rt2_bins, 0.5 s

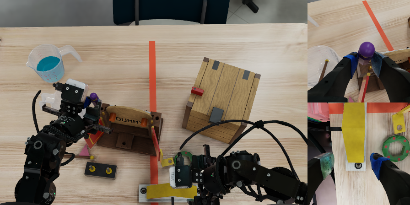R 145 -85 76, -1 41 -91, 100 0 -1, 49. L 331 139 169, 77 -32 -55, -35 -93 4, 19. Camera 1 2 865, 43 0 -90, 0 -100 0

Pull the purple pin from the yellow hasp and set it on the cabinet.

0 128 128 128 128 128 128 116 131 126 121 128 128 128 255
